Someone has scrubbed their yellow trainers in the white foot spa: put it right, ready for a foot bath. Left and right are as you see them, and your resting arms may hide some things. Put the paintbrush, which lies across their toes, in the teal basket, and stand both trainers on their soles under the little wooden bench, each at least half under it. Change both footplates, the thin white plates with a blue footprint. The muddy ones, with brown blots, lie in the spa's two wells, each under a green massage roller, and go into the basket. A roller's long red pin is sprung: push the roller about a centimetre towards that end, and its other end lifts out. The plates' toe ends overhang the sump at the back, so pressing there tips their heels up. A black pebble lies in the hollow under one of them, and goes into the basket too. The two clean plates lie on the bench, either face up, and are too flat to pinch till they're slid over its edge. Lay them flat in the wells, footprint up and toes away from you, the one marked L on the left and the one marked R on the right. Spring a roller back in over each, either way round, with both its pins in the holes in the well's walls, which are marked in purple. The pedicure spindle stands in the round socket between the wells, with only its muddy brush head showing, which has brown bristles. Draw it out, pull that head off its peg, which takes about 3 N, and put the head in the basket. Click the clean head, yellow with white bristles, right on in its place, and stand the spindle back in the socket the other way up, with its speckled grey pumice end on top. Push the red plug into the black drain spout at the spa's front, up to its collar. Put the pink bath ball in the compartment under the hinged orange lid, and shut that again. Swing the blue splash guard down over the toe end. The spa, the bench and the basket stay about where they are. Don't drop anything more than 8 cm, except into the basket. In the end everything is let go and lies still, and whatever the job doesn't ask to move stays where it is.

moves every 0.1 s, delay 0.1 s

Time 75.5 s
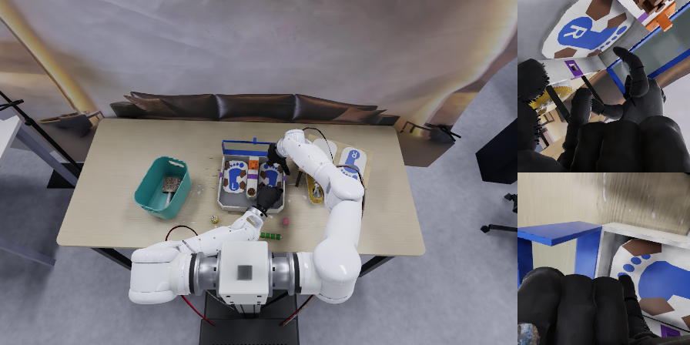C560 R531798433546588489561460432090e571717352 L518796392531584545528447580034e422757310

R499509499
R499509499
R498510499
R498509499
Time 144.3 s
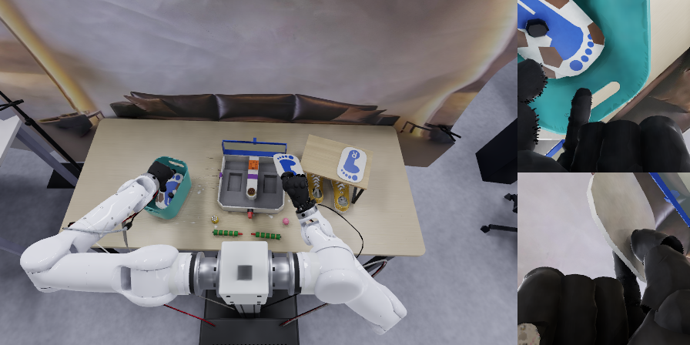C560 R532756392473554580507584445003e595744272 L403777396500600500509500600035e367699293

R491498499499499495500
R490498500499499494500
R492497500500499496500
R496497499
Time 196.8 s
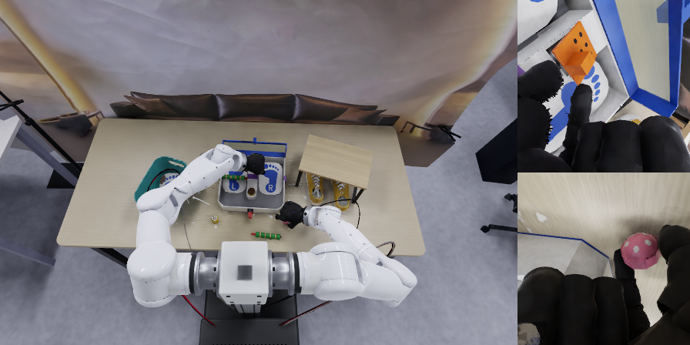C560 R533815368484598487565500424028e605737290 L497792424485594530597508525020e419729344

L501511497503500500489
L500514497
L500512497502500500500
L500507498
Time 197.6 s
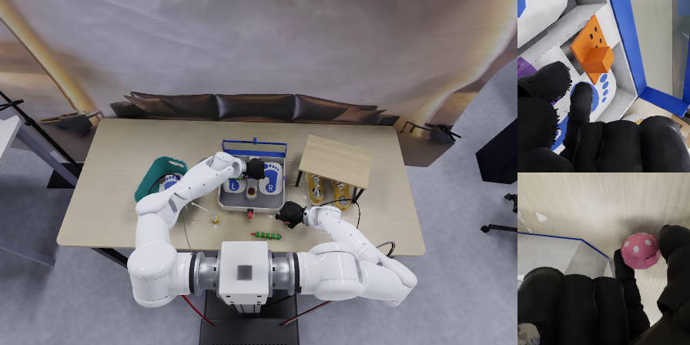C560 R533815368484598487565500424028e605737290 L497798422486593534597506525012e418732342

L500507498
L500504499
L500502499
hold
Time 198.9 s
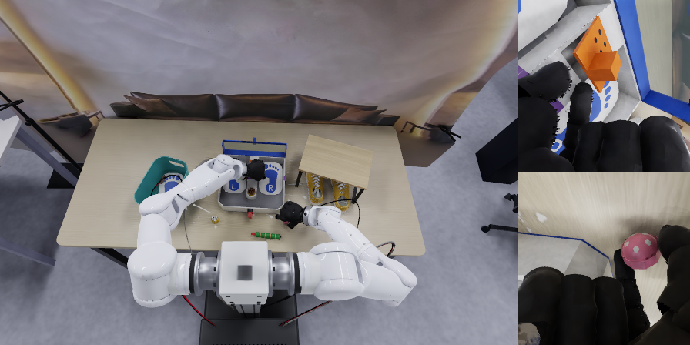C560 R533815368484598487565500424028e605737290 L497802425486592538597505525012e420733342

L500494513506500500500
L500490513506500500500
L501487512506500500500
L501486514507500499500
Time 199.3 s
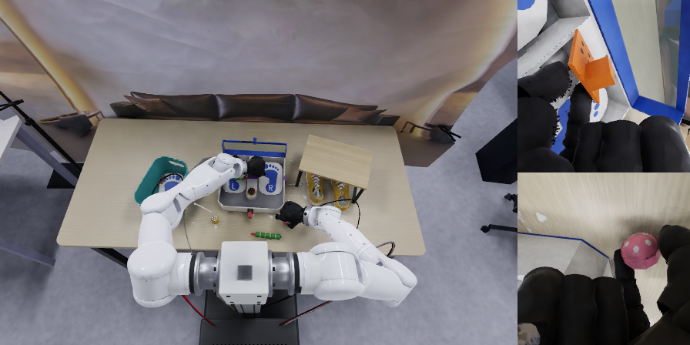C560 R533815368484598487565500424028e605737290 L497799429485588544597503526012e421732343

L502488515507500499500
L500491514506500500500
L501493513505500500500
L500496508503500499500
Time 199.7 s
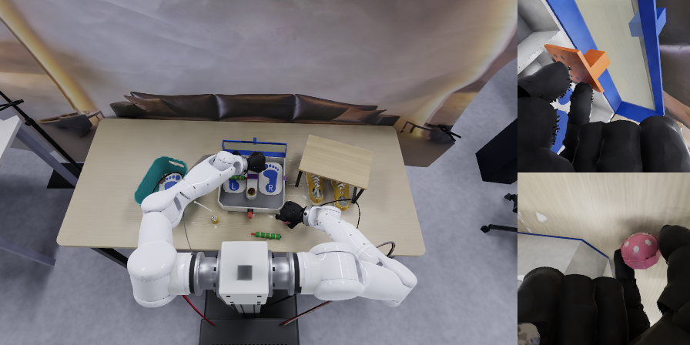C560 R533815368484598487565500424028e605737290 L498795435486584552597500526012e422731344

L500498503
L499497498
L499494494
L499489488
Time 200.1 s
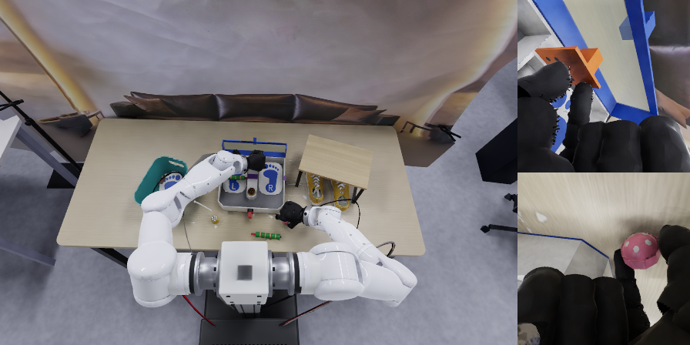C560 R533815368484598487565500424028e605737290 L498794435486583554597499526012e421731344

L499485484
L499487486
L500490489
L500495495
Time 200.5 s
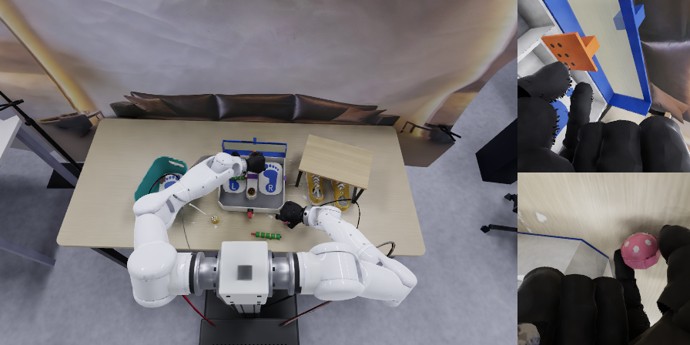C560 R533815368484598487565500424028e605737290 L497789430486583554597499526012e416731342

L500498499
hold
hold
R500492500 L495498499498497499500
R500483500 L491496498497495498500
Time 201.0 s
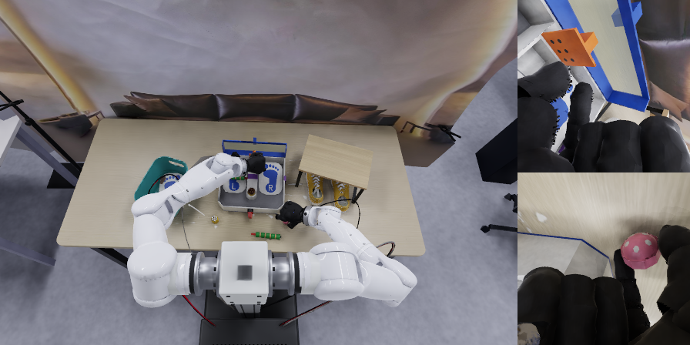C560 R533814368484598486565500424028e605736290 L497789429486583554596499526012e414731341

R502472500503498499490 L486494496496493496500
R504466500505496499490 L482492494494491494500
R503470501505496499490 L483494495495492495500
R503471505507495498490 L484493496496491495500
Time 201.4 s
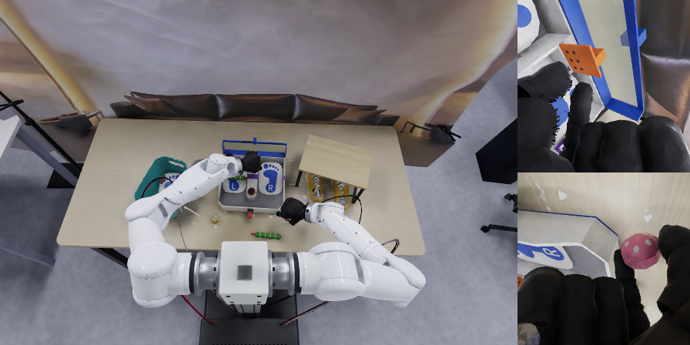C560 R534803368486598490567503426028e609731290 L491786427486587546593495537012e410732337

R502468508509493497490 L482493494494490494500
R503468510509492497490 L482493494494491495500
R496475518507493497490 L483493495495492495505
R490482528505494497490 L484492495495491494505
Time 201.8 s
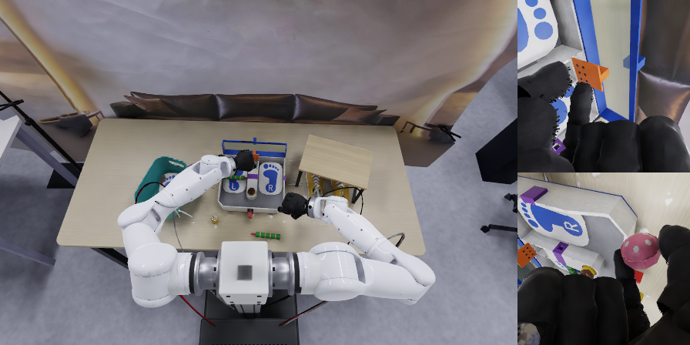C560 R534792372489599500574508433028e612726292 L485784425487592538587492549012e405734333

R485484533504495498490 L482493495495491495500
R491489524503497499490 L488495497497495497500
R490493524502498500490 L489495497497494497505
R486496528501497499490 L486494495495492495505
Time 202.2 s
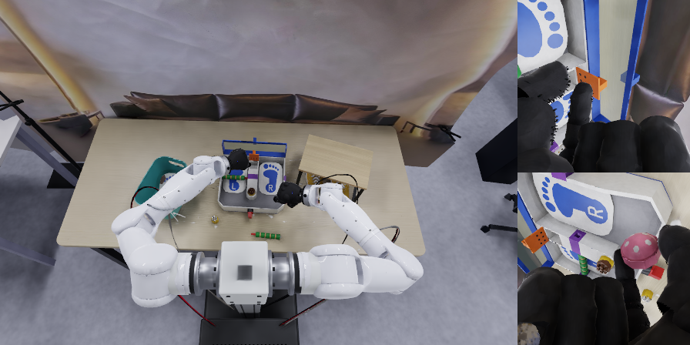C560 R530787381492600504578509439028e607732299 L479782423490595531580490559014e401735329

R482494534501497499490 L482493495495491494500
R489495524e492501525 L487495498497494497500
R489496524501499499490e493497527 L488495497497494497505
R487499529500498498490 L486493495495492495505
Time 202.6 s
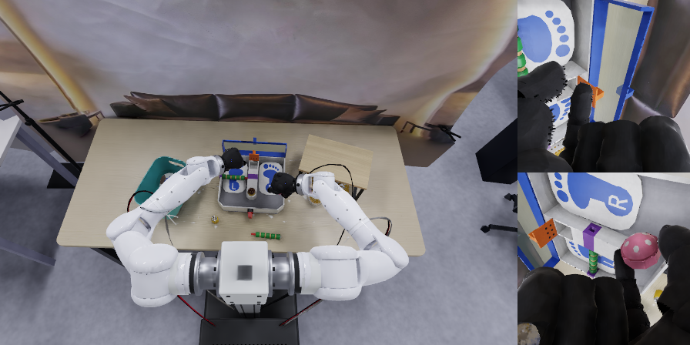C560 R524786392493600504580508441028e601737309 L473779421493597524573489567017e398735325

R482497534500497499490 L482493495495491495500
R489498523 L488495498497494497500
R489498523e491493525 L488495497497494497500
R485500528500498499490e487490532 L486493496495492495500
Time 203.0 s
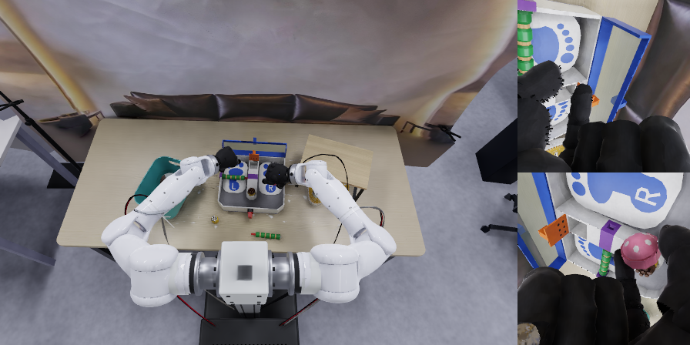C560 R518785402494600504582507443028e595738320 L468777419496598517565489575020e395735322

R482497534500497498490 L482492496495491495500
R488497522 L488495498497494497500
R488498522 L488495497497494497508
R485501527499499499490e481487529 L485494495495492495508
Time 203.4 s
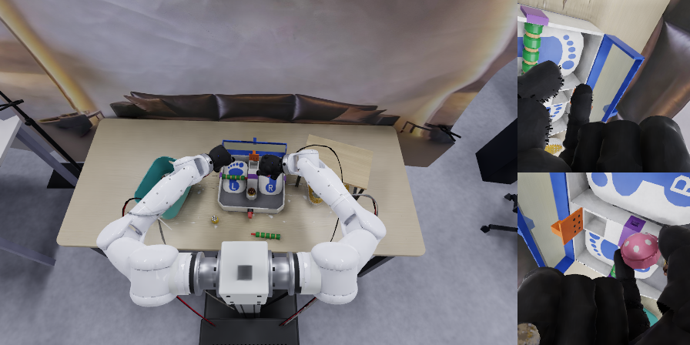C560 R512785412495600504583506445028e588735331 L462775417501599511556490582022e392735319

R480500532499498499490e476482536 L481492496495491495500
R489499523 L488495498497494497500
R487502521500500498490 L488495497497494496505
R484505523499500498490 L486494495496492495505
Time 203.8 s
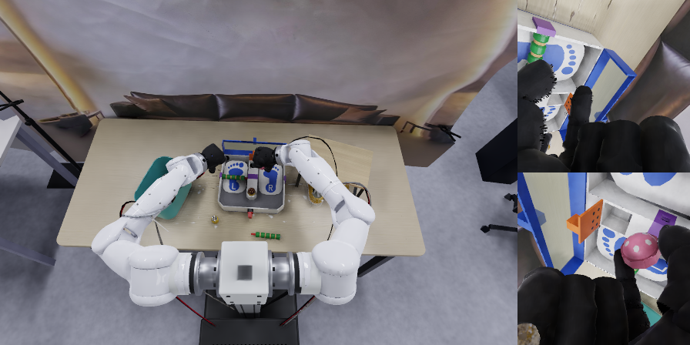C560 R505785422497600502584504447028e579731341 L457773415507600505547492588028e389734316

R480503522499500498490 L483494497496492496500
R486503518e478486519 L488495497497494497500
R490503512e485487514 L488495497497494497505
R495503509499501498490 L488495497496494496505
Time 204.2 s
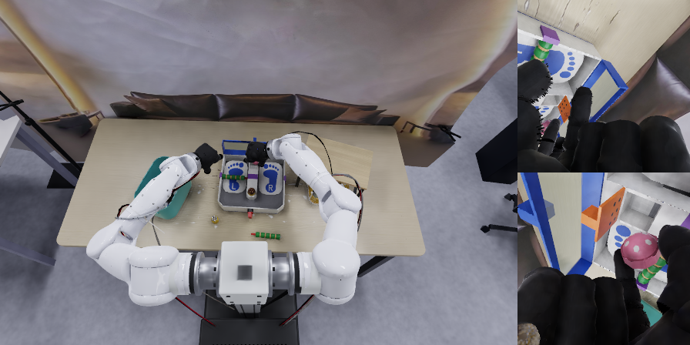C560 R498787429498600501585502447028e569728348 L451771414512599501537495593032e387733313

R495503506 L488495498497494497500
R494502505 L490496498498495498500
R496502505 L493497497498496498500
R497501504 L494497499498497498500
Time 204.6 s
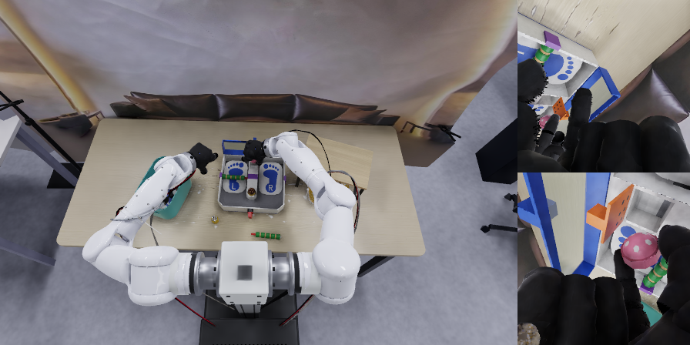C560 R496788431499600500584501446028e565726350 L447770412517599497530497595035e385732311

R499500502 L494497499498497498500
Re502493503 L493497499498497499500
Re503492504 L493497498498497499500
R504500501 L496498499
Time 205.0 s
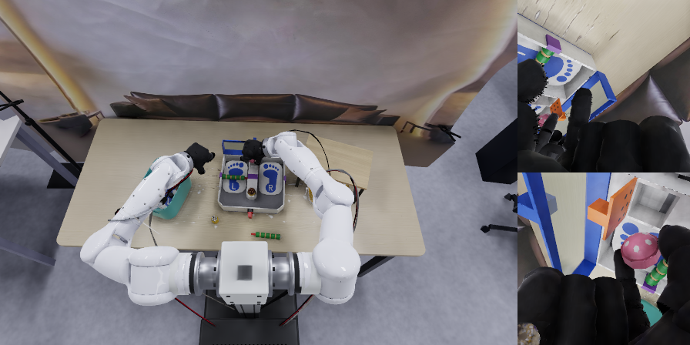C560 R495788431499600500584501446028e564724351 L445769411519598495526500597035e384732310

R502499501
hold
hold
hold
